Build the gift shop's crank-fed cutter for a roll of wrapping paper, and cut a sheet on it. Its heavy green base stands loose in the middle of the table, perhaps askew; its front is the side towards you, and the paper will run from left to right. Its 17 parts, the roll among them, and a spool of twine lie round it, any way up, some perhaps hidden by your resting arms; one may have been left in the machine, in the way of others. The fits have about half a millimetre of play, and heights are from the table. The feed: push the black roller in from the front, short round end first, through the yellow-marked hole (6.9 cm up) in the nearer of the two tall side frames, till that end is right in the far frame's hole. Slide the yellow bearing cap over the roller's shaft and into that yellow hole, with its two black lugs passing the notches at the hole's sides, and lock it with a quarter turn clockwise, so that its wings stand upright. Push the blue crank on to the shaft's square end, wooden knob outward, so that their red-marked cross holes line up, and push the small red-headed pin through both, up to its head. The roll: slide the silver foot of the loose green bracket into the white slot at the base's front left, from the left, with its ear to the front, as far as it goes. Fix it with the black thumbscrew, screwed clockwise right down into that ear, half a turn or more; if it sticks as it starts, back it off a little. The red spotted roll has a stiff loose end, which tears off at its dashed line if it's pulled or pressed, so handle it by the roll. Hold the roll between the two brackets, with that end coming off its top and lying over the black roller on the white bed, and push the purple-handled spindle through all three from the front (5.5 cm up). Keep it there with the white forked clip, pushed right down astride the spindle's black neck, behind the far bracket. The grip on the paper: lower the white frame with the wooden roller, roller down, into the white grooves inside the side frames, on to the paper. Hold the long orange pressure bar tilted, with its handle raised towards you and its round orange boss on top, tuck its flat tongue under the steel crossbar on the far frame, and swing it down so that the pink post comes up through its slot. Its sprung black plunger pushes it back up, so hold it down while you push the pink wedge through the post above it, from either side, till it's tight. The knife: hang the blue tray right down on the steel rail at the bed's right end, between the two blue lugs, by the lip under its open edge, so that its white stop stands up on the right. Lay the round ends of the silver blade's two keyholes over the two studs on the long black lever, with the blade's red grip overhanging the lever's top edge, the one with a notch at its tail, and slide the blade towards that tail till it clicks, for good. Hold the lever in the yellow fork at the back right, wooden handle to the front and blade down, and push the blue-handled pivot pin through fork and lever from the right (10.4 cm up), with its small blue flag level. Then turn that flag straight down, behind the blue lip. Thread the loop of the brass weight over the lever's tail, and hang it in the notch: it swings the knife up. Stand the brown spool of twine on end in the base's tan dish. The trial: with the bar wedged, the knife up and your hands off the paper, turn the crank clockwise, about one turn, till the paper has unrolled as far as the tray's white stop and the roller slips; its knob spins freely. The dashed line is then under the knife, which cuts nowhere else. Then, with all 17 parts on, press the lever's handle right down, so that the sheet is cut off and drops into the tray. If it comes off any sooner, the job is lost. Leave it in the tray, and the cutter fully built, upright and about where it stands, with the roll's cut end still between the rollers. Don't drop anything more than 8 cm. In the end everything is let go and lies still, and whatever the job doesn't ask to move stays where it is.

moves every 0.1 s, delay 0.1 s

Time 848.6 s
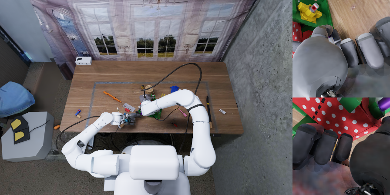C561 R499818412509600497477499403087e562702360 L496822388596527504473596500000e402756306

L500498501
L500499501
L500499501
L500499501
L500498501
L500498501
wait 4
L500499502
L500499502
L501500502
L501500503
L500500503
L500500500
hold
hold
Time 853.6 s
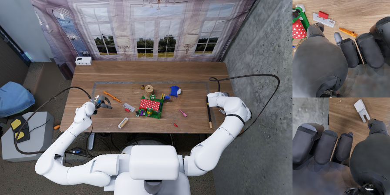C561 R660817409542582460430500429040e615694340 L440789394540590482457536583028e386731283

R510520491 L500502499
R503508496 L500502499
L499502499
L499503499
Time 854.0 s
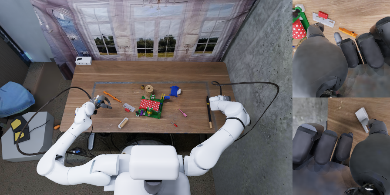C561 R664823406541581458429500429040e618701338 L440789394540590482457536583028e387734282

L499503499
L499503499
L499502499
L499502500
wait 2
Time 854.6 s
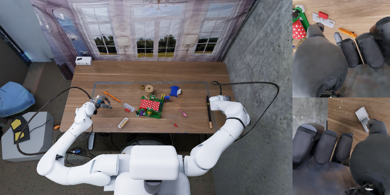C561 R664823406541581459429500429040e618701338 L440790394540590482456536582028e387734282

L498501500
L498501500
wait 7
R503505496500501500500
R506510492
R507514489499502499500
R506514490
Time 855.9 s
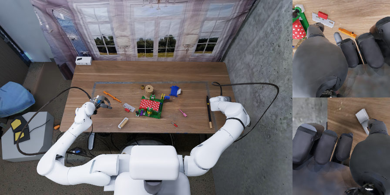C561 R665825405541581458429500430040e619703337 L440790394540590482456536582028e387734282

R505511493e506512493
R504508495e508511492
R503508493
R502508494
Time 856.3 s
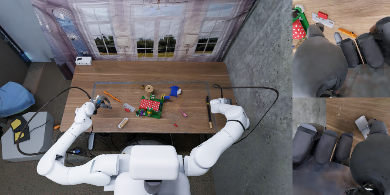C561 R668829402541580457428500431040e620707336 L440790394540590482456536582028e387734282

R503507496
R503507497
R502506497
R501504498500500500461
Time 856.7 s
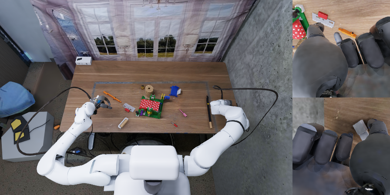C561 R668831401541580457428500431040e621708335 L440790394540590482456536582028e387734282

R501502499500500500461
R500501500500500500486
R500501500500500500486
R500501499500500500486
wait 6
R499494500
R499487500
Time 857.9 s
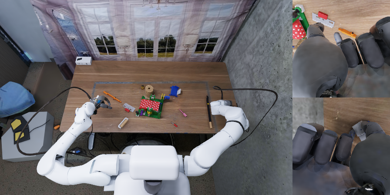C561 R669832401541580457428500431017e621708335 L440790394540590482456536582028e387734282

R500466501
R500448502
R493433504e516459474
R486426505e515459470
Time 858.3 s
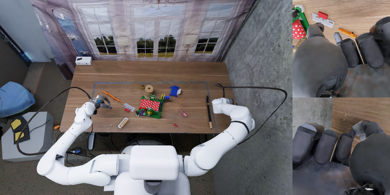C561 R668819399542580456428499431017e624699331 L440790394540590482456536582028e387734282

R474427505
R468428506
R465435505
R464440504e500473485
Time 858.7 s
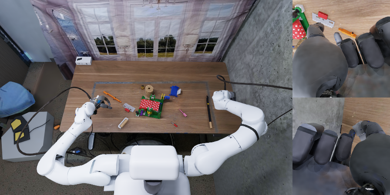C561 R658793399541580456427499431017e627684323 L440790394540590482456536582028e387734282

R470456503e501485488
R474469503
R486484502
R495492503
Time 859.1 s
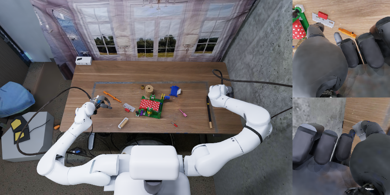C561 R647778399541580457428500431017e626677319 L440790394540590482456536582028e387734282

R500497502
R500498501
R500498501
R500498501
R501498501
hold
R499499501e500500499
R494499505500496499490e500500501
R487499511499491498490e499500503
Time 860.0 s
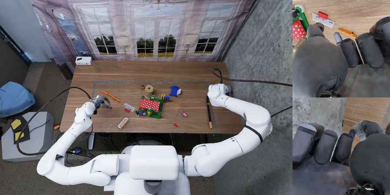C561 R646777400542580457428500430017e626676320 L440790394540590482456536582028e387734282

R478501515498486497490e497501505
R469502519498481496490e496501507
R461503520497478495490e495502509
R454504520496475494490e494503511
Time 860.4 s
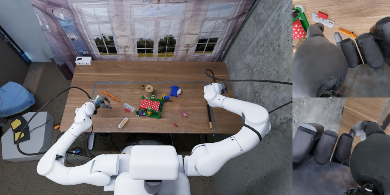C561 R637777407554577466444502417017e625677322 L440790394540590482456536582028e387734282

R446505520496472493490e494504512
R439507517496469491490e493505513
R433508513495467490490e492506514
R428509508495465490490e492506515
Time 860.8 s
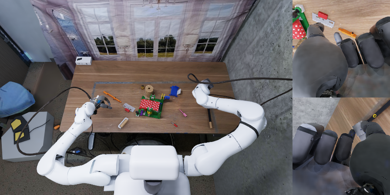C561 R616777416572568488482502402017e622678326 L440790394540590482456536582028e387734282

R424507504497465489490e491507515
R422506499498464488490e491508516
R420506493499464487490e490509516
R421504488501464487490e490510515
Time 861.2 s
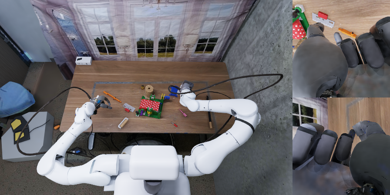C561 R586779419580555525532498405017e619681332 L440790394540590482456536582028e387734282

R421502484503465488490e490511515
R424499481504466488490e490512514
R426496478506468489490e490512514
R430492476508470490490e490512513
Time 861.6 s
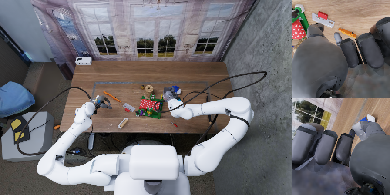C561 R552777413563536569575493435017e615685338 L440790394540590482456536582028e387734282

R434490473510472492490e490512512
R439487473511474494490e491512511
R445486473510477495490e492512510
R451484474510480496490e492511509
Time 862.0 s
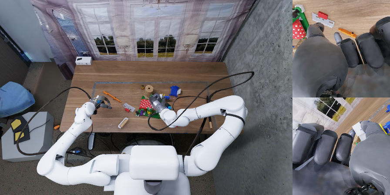C561 R530772405540520590592492461017e612689342 L440790394540590482456536582028e387734282

R457482476510483497490e493510508
R465484478510486498490e493509507
R472486482508489499490e495508506
R480491486505492500490e496506504
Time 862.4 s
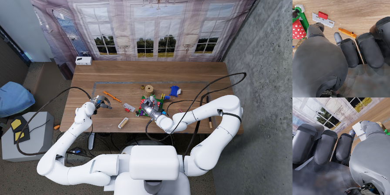C561 R514765397519505598598492481017e609692345 L440790394540590482456536582028e387734282

R488494492503496500490e498504502
R496498497e499502501
R499499498
R500500499
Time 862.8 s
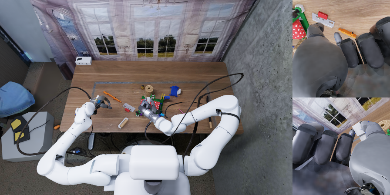C561 R510763394514502599599492486017e608694346 L440790394540590482456536582028e387734282

hold
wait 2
L509492503500503496500
L518483507499505493500
L531468514500508489500
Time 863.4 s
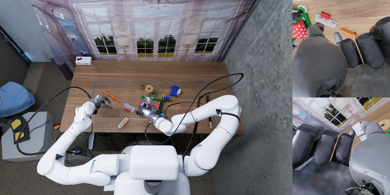C561 R509763394514501599599492486017e608694346 L442788394543588480459539583028e387734284

L539459518500510487500e502503530
L545456519500511486500e505506537
L549456519499510485500
L552458517499510486500
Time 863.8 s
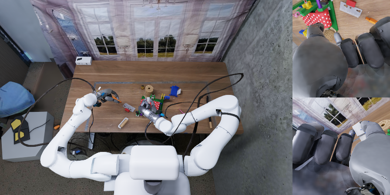C561 R509763394514501599599492486017e608694346 L458773399556578471479547586028e388735295

L553459517500510487500
L557464513499511486500
L559467510499511486500
L557478504499509488500
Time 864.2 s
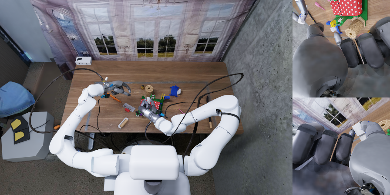C561 R510763394514501599599492486017e608694346 L480758404565565461501551586028e394739311

L555486499499508489500
L542499493499505493500
L529506491499502497500
L514506494
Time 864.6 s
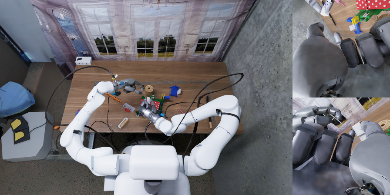C561 R510763394514501599599492486017e608694346 L499754403570555454515551585028e401746320

L506503496
hold
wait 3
L503503499
L507506497500501499500
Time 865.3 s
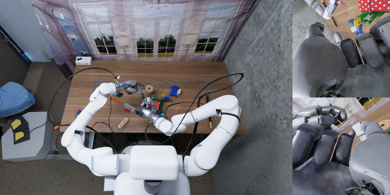C561 R510763394514501599599492486017e608694346 L502755402570555454516551584028e402747320

L512510493499502498500
L513511492499502497500
L510509494
L509506494
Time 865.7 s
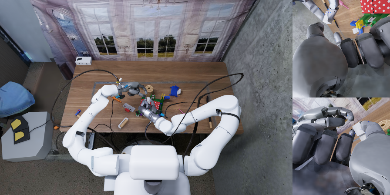C561 R510763394514501599599492486017e608694346 L505759400570553452518552584028e403749319

L508505494
L508505494
L507505495
L505503496
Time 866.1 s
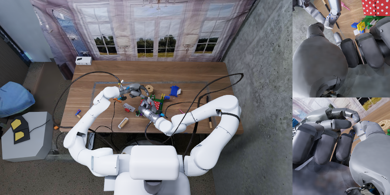C561 R510763394514501599599492486017e608694346 L508760398570553452518551584028e404751318

L505504496
L506504496
L506504496
L504502497499501500471
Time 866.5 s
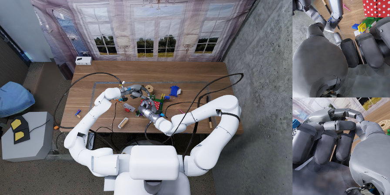C561 R510763394514501599599492486017e608694346 L509762397570553452518551584028e404752318

L502501499499501500471
L501500500500500500493
L500500500500500500493
L500500500500500500493
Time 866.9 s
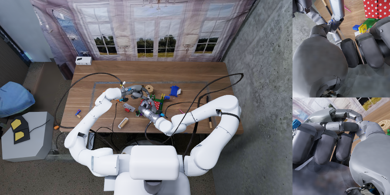C561 R510763394514501599599492486016e608694346 L510762396570552452519552583010e405752318

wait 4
R499499500500500500515
R499499500500500500515
R500500500500500500513
hold
hold
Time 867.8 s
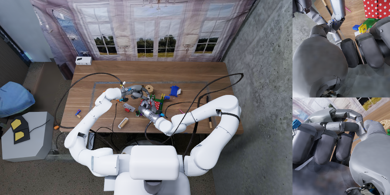C561 R510763394514501599599492486026e608694346 L510762396570553452519552583010e405752318

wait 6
R499500493
R498499486
R496501471499500501500 L498508510506501500493
R496502461498501502500 L496516519512501500493
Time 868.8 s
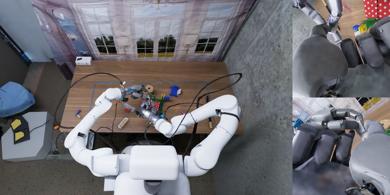C561 R510762390515501599599492485027e608695347 L510762397570553452519550584010e405753318

R504506464492508511500 L493533533518500500493
R512509473486515519500 L492545542521501500493
R522513485483519522500 L491556544521501500493
R525513492483520522500e527537479 L491560543520501500493
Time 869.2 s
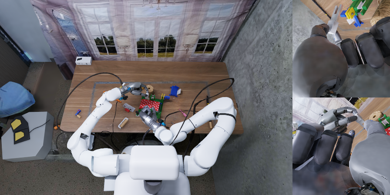C561 R513764379528516595595507471027e608704347 L508774412569565469521524595010e408757317

R530513499483521521500e531532472 L492561535516500500493
R530514501483520522500 L492559529513500501493
R532514503483520522500 L494548518508500501493
R533514505484521522500 L496537509503500500493
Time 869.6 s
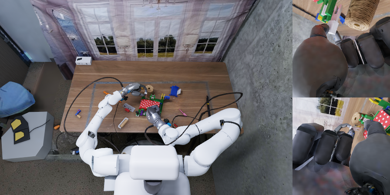C561 R524769379542547577578524443027e620714336 L505796425569571484522501598010e417763321

R534512508484521521500 L498519504
R534513509484520521500 L499506501
R536510512485521521500
R536509513486521521500 L500498501
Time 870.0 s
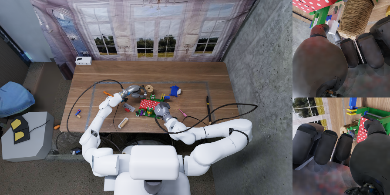C561 R537775381542576550550527418027e629715321 L505803426569571484522500598010e421764323

R536508515486521522500
R537507516486521521500
R538505519487522521500
R538505521487522521500
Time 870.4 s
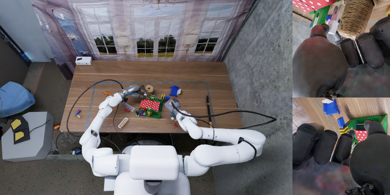C561 R551781384526595520517516403027e636711306 L505803426569571485522500598010e421764323

R539505522487521520500
R541506521485522523500e500463478
R547508523482527528500e500470479
R553508529478533531500e500476482
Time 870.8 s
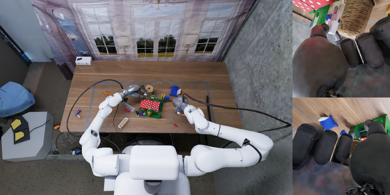C561 R560786388510599501496502400027e637705300 L505803426569571485522500598010e421764323

R543501527485527525500e500484487
R529491525494518515500e500491491
R511490515501506504500
R499496503
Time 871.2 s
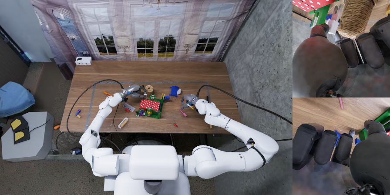C561 R572788394484598486472482406027e637699296 L505803426569571485522500598010e421764323

hold
hold
hold
hold
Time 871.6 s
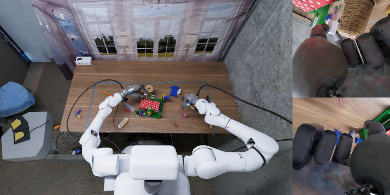C561 R572787395484598486472482406027e637699296 L505803426569571485522500598010e421764323

L500501500501500498493
L500502500501500497493
L500505499
L500506500
L501504499
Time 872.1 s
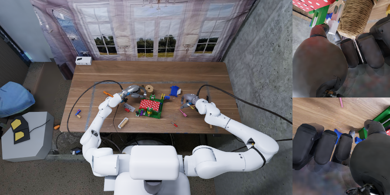C561 R572787395484598486472482406027e637699296 L504803426571569486521498598010e422764323

L502503499
L502501499
L502501499
L502501499
L502501499
L501501499
hold
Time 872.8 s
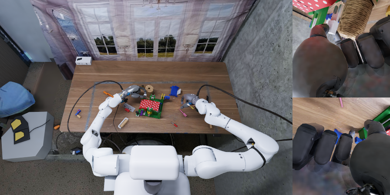C561 R572787395484598486472482406027e637699296 L505804426571569486522498598010e422765324

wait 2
L501501499
L501501499
L501502499
L501503499
L501504499
L500503499
L500503500
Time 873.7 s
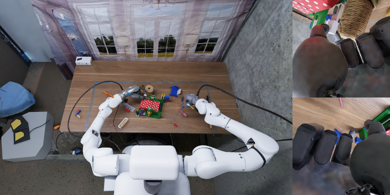C561 R572787395484598486472482406027e637699296 L505805426571569485522498598010e423765324

L500503500
L501503499
L501502499
L500502499
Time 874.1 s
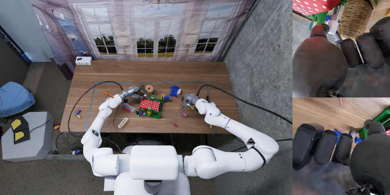C561 R572787395484598486472482406027e637699296 L505806426571569486522498598010e423765324

L500503499
L500503499
L501503499
L501504499
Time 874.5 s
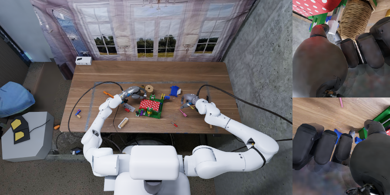C561 R572787395484598486472482406027e637699296 L505807426571569486522498598010e423765324

L501505499
L500507499
L500508499
L500507500
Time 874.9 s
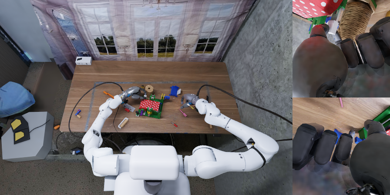C561 R572787395484598486472482406027e637699296 L505808426571569486522498598010e424765324

L500507499
L500508499
L500507499
L500507499
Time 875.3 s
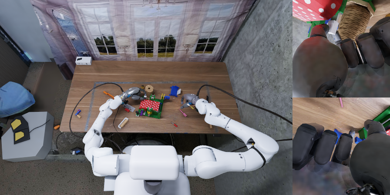C561 R572787395484598486472482406027e637699296 L505811426571569486522498598010e425765325

L500506499
L500505499
L500503499
L500502499
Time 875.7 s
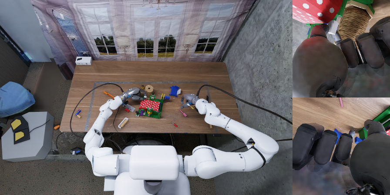C561 R572787395484598486472482406027e637699296 L505812426571569486522498598010e426765326

L500502499
L500502499
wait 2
L500501500500500499514
L500501500500500499511
L500501500500500500508
hold
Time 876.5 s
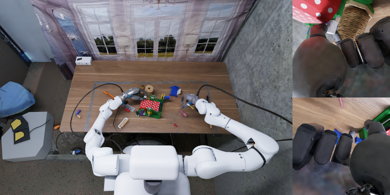C561 R572787395484598486472482406027e637699296 L505812426571569486521498598015e426765326

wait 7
L495496500
L490491501
L478481504
L469472508
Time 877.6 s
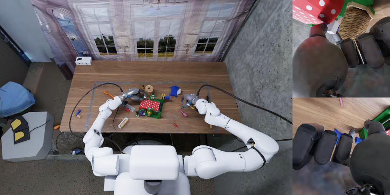C561 R572787395484598486472482406027e637699296 L503811425571569484523499597015e424765324

L451471504500492502500
L438473498498486505500
L432480489498484506500
L436483484499485506500
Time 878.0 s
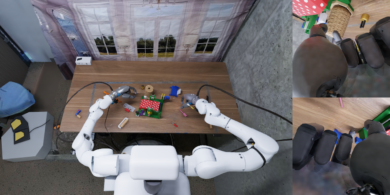C561 R572787395484598486472482406027e637699296 L482803425569572491510502599015e410760314

L435489482498485506505
L433492483498484506505
L432494483498484506500
L432496482498484506500e474458464
